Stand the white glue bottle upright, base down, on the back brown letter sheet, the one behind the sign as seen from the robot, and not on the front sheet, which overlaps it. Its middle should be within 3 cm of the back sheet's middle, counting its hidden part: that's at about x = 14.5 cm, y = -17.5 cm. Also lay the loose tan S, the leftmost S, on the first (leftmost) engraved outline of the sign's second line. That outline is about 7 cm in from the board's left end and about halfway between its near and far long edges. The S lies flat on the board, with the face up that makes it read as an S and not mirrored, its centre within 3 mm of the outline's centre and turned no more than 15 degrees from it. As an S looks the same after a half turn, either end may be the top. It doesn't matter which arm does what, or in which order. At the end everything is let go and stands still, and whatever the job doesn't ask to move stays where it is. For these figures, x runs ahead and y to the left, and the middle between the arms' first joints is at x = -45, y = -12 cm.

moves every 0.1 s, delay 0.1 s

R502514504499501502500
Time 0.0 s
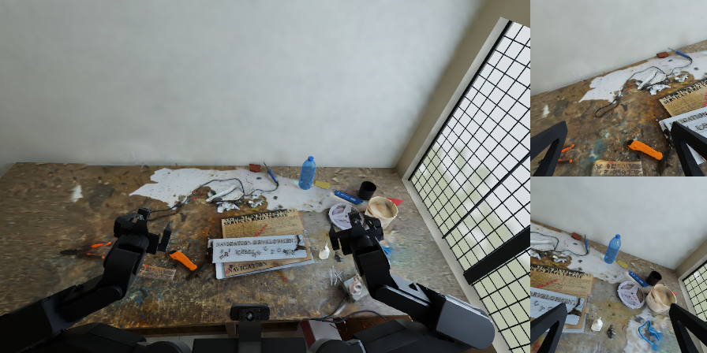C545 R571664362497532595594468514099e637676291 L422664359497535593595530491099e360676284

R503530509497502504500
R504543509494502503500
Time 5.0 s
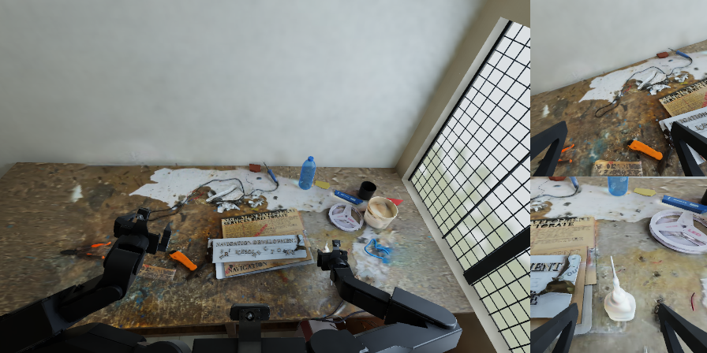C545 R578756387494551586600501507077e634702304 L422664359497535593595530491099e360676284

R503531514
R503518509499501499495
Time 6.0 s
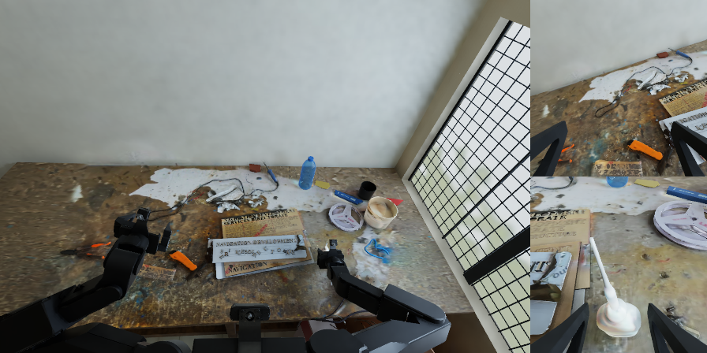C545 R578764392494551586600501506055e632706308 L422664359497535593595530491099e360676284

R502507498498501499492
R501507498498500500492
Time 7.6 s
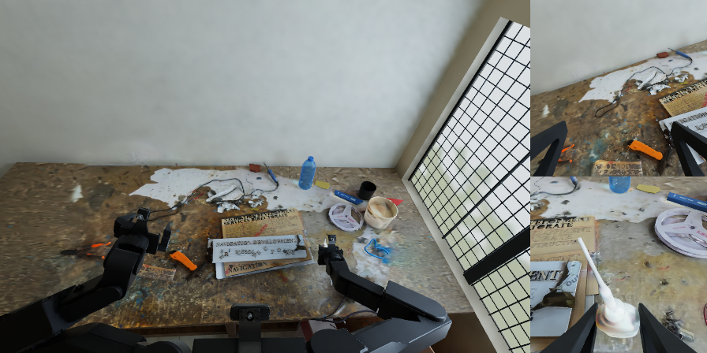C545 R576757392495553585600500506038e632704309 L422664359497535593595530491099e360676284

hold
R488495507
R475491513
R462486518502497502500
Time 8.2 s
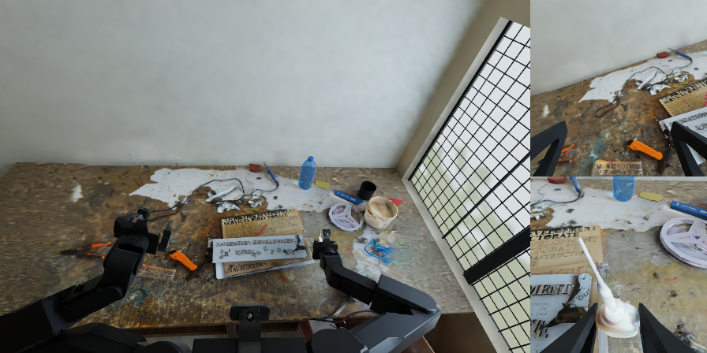C545 R569752397496552585600500505038e628706316 L422664359497535593595530491099e360676284

R463499518
R465501519500498500500
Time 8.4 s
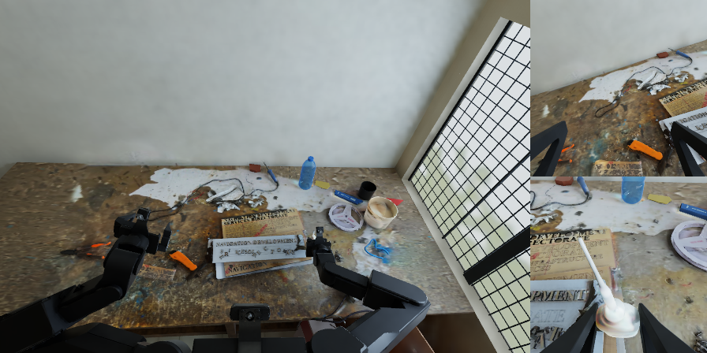C545 R559752400494552585600501506038e622709324 L422664359497535593595530491099e360676284

R468502520
R470503519
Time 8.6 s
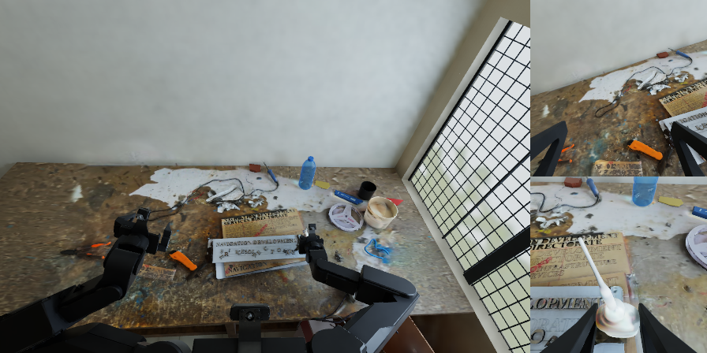C545 R554752402494552585600501507038e619710328 L422664359497535593595530491099e360676284

R467502520500499500500
R466502520
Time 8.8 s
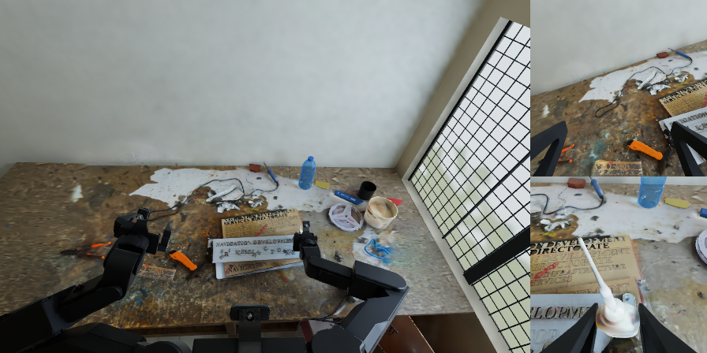C545 R548752406493553585600501508038e614711334 L422664359497535593595530491099e360676284

R469502520500499499500
R468502519
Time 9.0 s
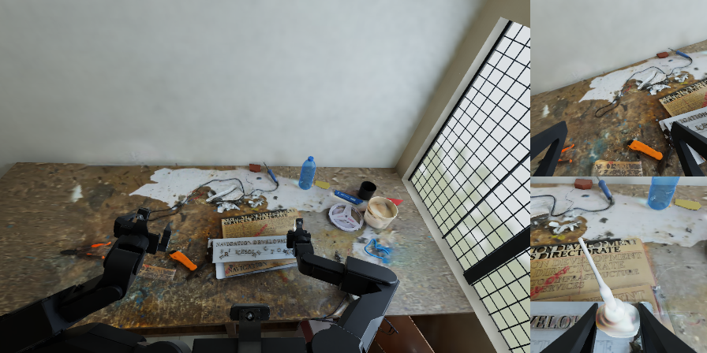C545 R541752409492553585600501509038e608713339 L422664359497535593595530491099e360676284

R469502520
R468502520
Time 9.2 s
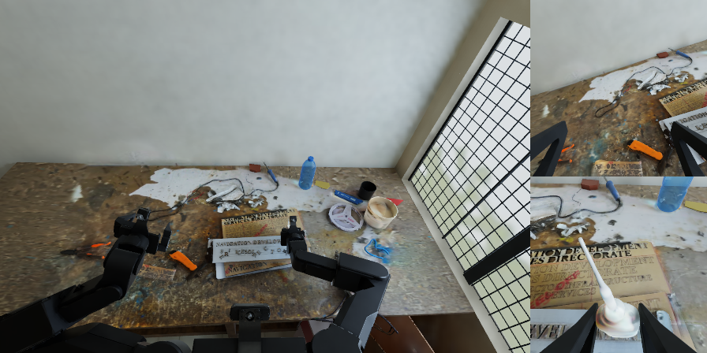C545 R535752412492553584600501509038e603713343 L422664359497535593595530491099e360676284

R468502520500499499500
R468502520
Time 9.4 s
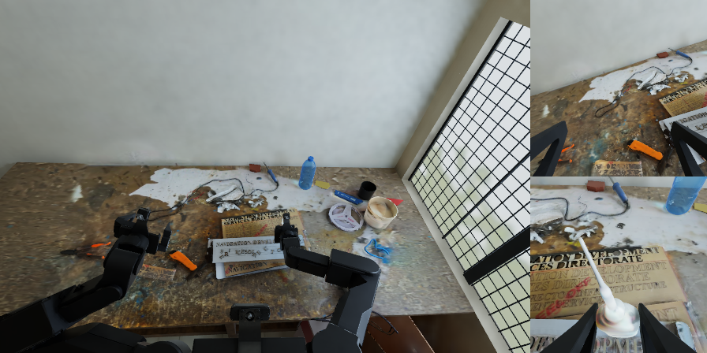C545 R527753416491553584599501510038e595714348 L422664359497535593595530491099e360676284

R471501520
R471507518
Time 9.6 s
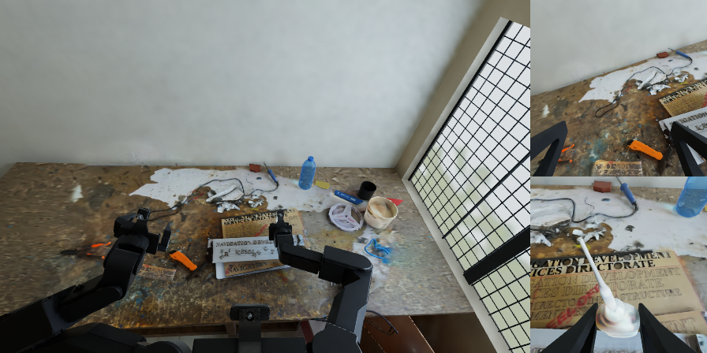C545 R522753419490553584599501511038e591714350 L422664359497535593595530491099e360676284

R475511516500500499500
R481514513
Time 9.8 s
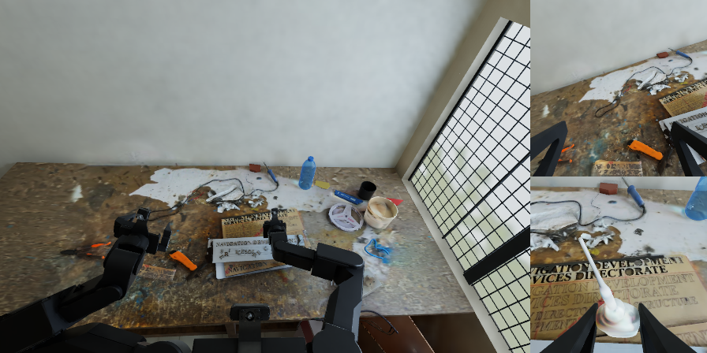C545 R515754422490553584599501511038e584715353 L422664359497535593595530491099e360676284

R488512509
R493516505
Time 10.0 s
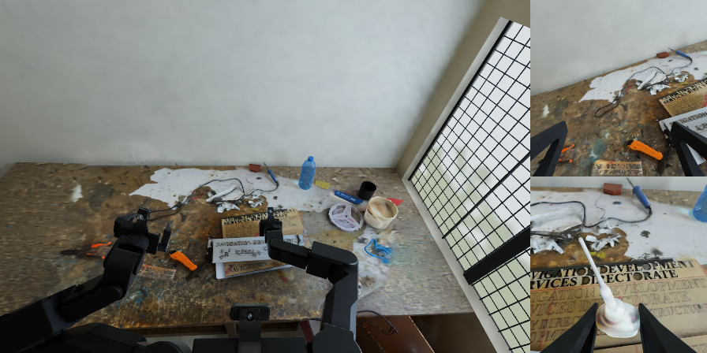C545 R513755424490553584599501511038e581716354 L422664359497535593595530491099e360676284

R496519502
R497520501
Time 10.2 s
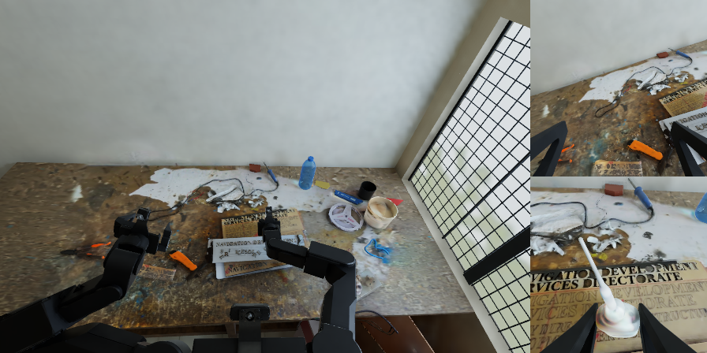C545 R511756425490552585599501511038e579717355 L422664359497535593595530491099e360676284

R496515501
R495512501
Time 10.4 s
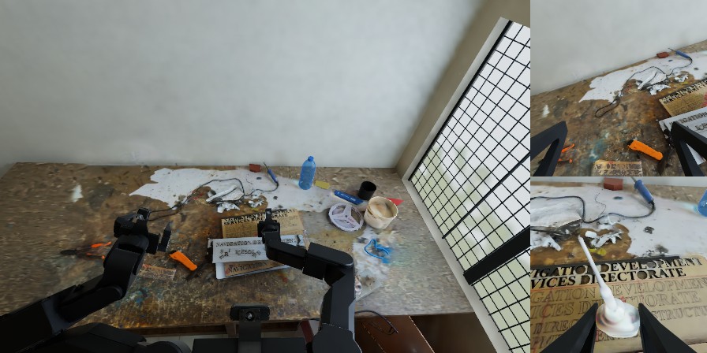C545 R511759425491553584599500511038e579719354 L422664359497535593595530491099e360676284

R495512500
R496514500
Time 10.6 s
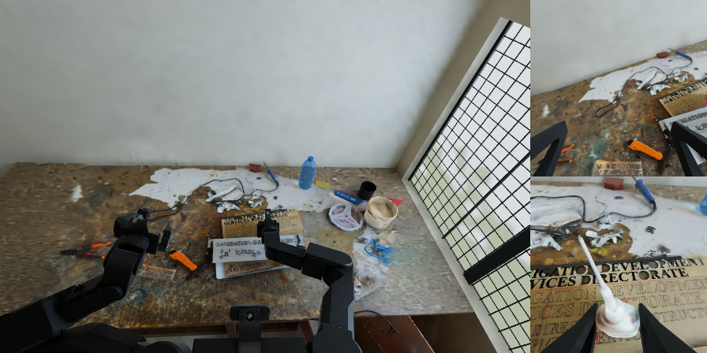C545 R511760426491553585599500511038e578719354 L422664359497535593595530491099e360676284

R497512500
R498510500
